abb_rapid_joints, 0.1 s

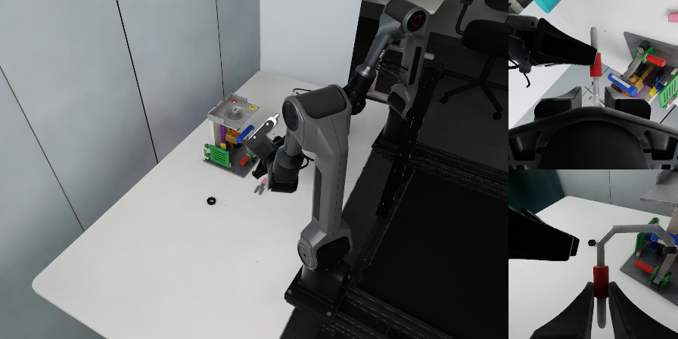R joints 50 98 -23 1 -40 8, 254 -21 144, 58 64 -50, 68 -72 -15, 15. L joints -31 100 -20 28 -58 -54, 261 33 179, 51 -79 -33, 45 58 -68, 27. Camera -106 758 851, 37 -63 -69, -86 -51 0
T_ROB_R: MoveAbsJ [49.7,98.3,-23.4,1.0,-40.2,8.3], vmax, fine, tool0;
T_ROB_R: g_MoveTo 15.2;
T_ROB_L: MoveAbsJ [-30.7,100.3,-19.7,27.6,-58.1,-53.7], vmax, fine, tool0;
T_ROB_L: g_MoveTo 26.9;

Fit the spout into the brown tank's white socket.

T_ROB_R: MoveAbsJ [49.7,98.3,-23.4,1.2,-40.2,8.3], vmax, fine, tool0;
T_ROB_R: g_MoveTo 0.0;
T_ROB_L: MoveAbsJ [-30.6,103.5,-22.1,28.4,-59.3,-54.5], vmax, fine, tool0;
T_ROB_L: g_MoveTo 26.2;
